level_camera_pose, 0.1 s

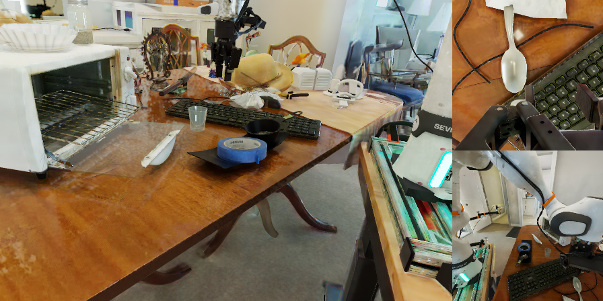R 4 194 970, -2 100 2, 55 2 -84, 46. Camera 307, 3 42 90, 100 -6 0
R501549493498600502555502416046

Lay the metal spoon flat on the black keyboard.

R505551509500600500557500418038
